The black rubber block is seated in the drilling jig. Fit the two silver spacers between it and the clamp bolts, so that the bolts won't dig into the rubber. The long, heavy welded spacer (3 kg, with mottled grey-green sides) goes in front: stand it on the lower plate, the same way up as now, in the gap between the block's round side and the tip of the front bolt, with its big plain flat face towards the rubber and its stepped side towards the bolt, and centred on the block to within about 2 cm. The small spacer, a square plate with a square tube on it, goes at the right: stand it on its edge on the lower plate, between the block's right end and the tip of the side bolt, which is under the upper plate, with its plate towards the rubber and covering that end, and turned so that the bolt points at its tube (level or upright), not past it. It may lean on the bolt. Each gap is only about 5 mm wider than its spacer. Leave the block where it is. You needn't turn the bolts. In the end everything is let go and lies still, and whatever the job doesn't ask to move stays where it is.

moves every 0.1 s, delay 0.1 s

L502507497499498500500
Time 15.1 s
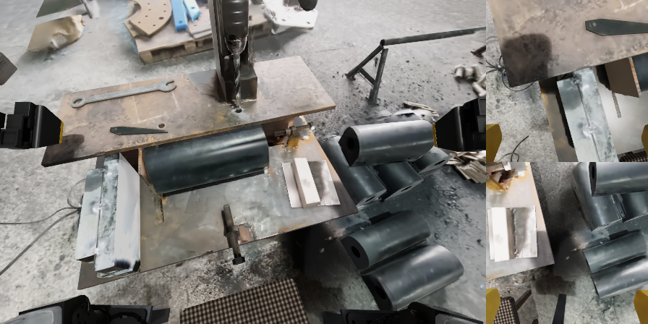C557 R589567306499589546600501500094 L412567310501589545600499500094

L503513495498497500500
L507528489496493500500
L511535483496490500500
L513544477495487500500
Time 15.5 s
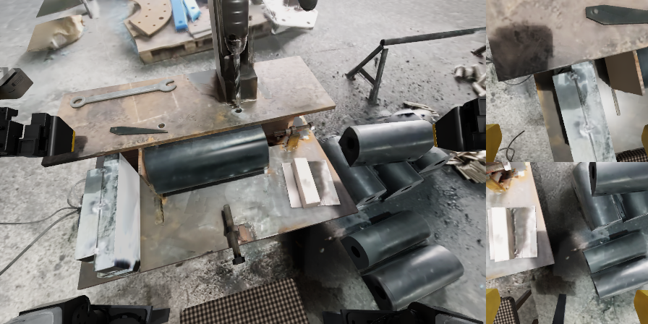C557 R589567306499589546600501500094 L414574308501592540600498503094

L511547476494484500500
L510548477493483500500
L509546479494483500500
L506535484496485501500
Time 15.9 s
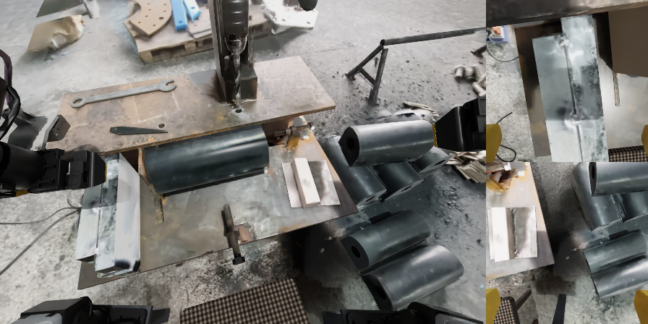C557 R589567306499589546600501500094 L419591301498595531599498515094

L503524488498488501500
L500510495501492501500
L499502498502495501500
L498498500502497502500
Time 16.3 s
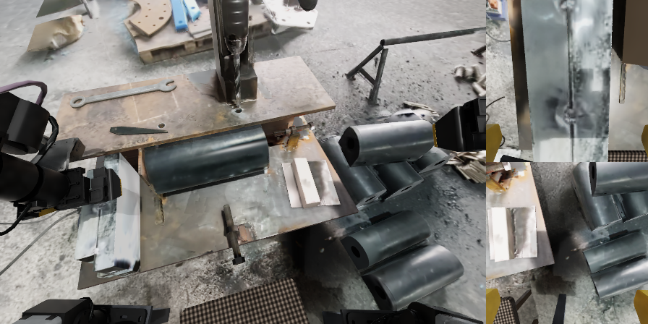C557 R589567306499589546600501500094 L421600297495597526597498525094

L499498500502499502500
L499498500
L499498500
hold
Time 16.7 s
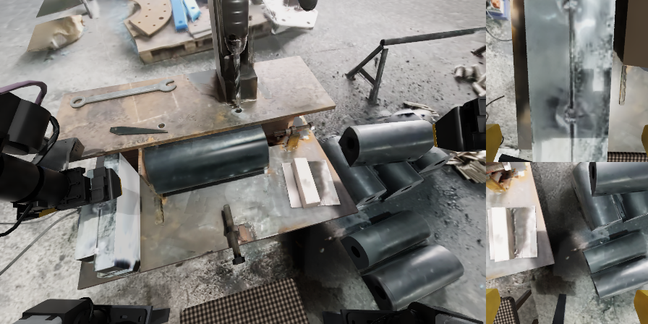C557 R589567306499589546600501500094 L421600297494596526596499527094

hold
hold
hold
hold
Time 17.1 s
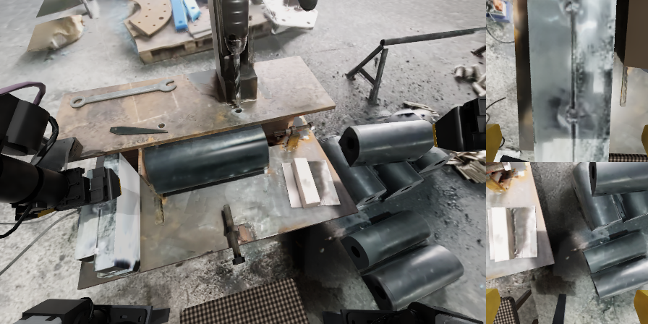C557 R589567306499589546600501500094 L421599297493596527596499527094

hold
L500505500499500499500
L500510501498500499500
L500520501496500498500
L500528501494500498500
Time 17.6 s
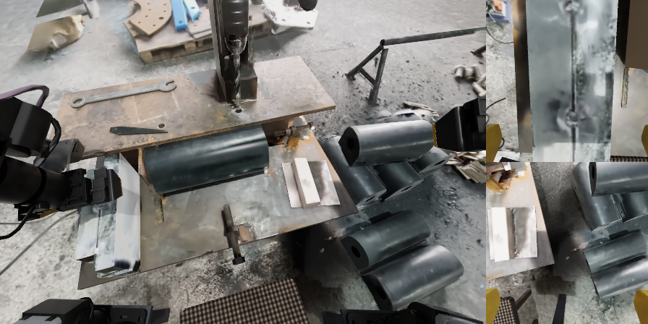C557 R589567306499589546600501500094 L421601297493596528596499527094

L501532500493501498500
L501531499494501498500
L501523499496501497500
L501516498497501497500
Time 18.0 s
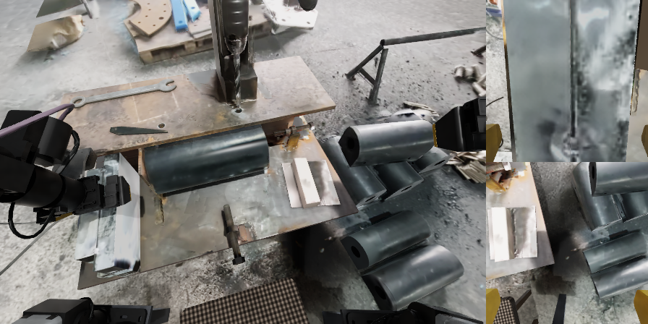C557 R589567306499589546600501500094 L421610298493597524596501527094

L501510499497501498500
L502506499497501498500
L502504500498501498500
L502504500498501498500
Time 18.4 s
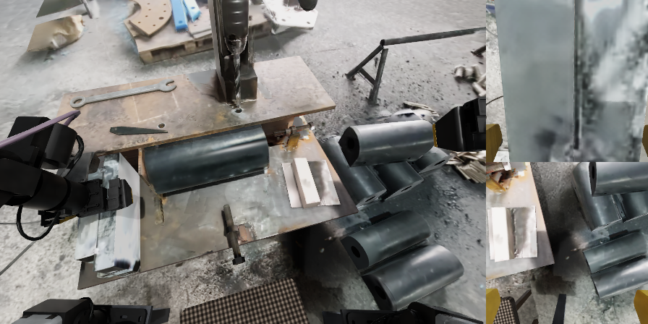C557 R589567306499589546600501500094 L420612298492597523596501527094

L502504500498501497500
L502504500498501497500
L502503500498501498500
L502501500
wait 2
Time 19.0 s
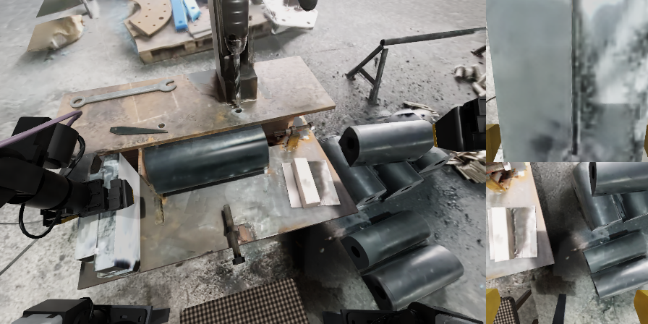C557 R589567306499589546600501500094 L421613298494597522596500527094

hold
hold
hold
L499499500500500500460
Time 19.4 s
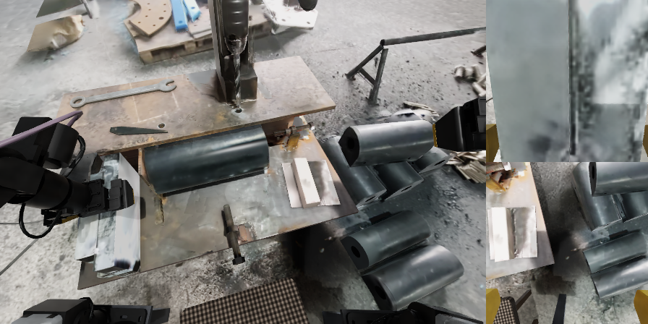C557 R589567306499589546600501500094 L421613298494598521596500526094

L499498500500500500460
L500498500500500500460
L499498500500500500460
L498491505504496500460
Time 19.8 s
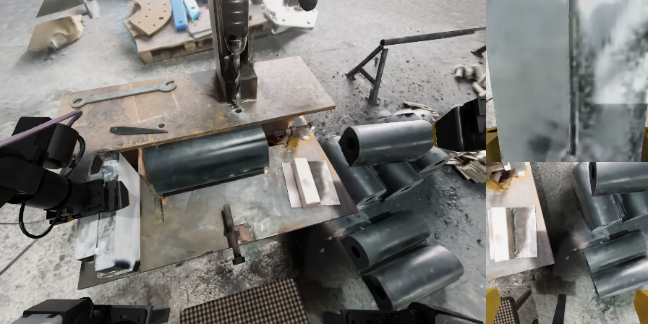C557 R589567306499589546600501500094 L421613298495598521596500526074

L497485509507492500490
L494478511511485500490
L492470514515478500490
L490471510515470499490
L489472508515465499490
L488472506515463500490
